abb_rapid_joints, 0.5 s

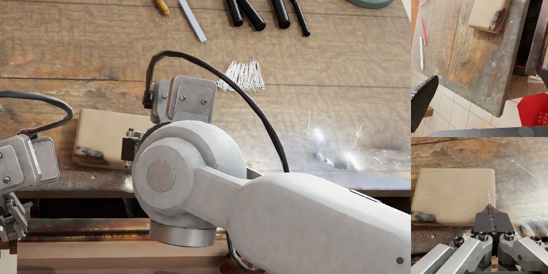R joints 35 71 -77 86 134 -13 54, 672 48 45, 67 14 -73, 20 -98 0, 1. L joints -69 -41 110 -122 -88 37 -29, 563 188 95, 74 -3 -67, -59 -50 -64, 100. Camera -6 -7 831, 67 0 -74, 19 -97 17
T_ROB_R: MoveAbsJ [34.9,71.3,-76.6,86.4,133.6,-13.0,53.6], vmax, fine, tool0;
T_ROB_R: g_MoveTo 1.2;
T_ROB_L: MoveAbsJ [-68.8,-41.0,110.0,-122.3,-88.2,37.0,-29.1], vmax, fine, tool0;
T_ROB_L: g_MoveTo 100.0;

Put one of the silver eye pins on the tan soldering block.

T_ROB_R: MoveAbsJ [33.3,72.6,-77.3,84.1,131.7,-12.6,51.9], vmax, fine, tool0;
T_ROB_R: g_MoveTo 0.0;
T_ROB_L: g_MoveTo 100.4;
